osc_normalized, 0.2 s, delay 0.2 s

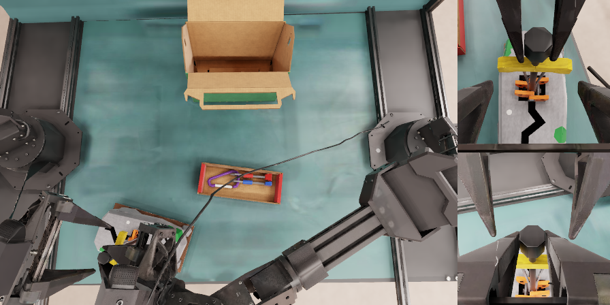R -220 190 235, 25 86 -45, 97 -26 4, 18. L -209 225 214, -19 -72 -67, -97 26 0, 69. Camera -137 12 681, 19 -2 -98, 0 -100 2

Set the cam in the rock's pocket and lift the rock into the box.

[0.000, 0.000, 0.000, 0.000, 0.000, 0.000, 1.00, -0.008, -0.021, -0.026, 0.000, 0.000, 0.000, -0.99]
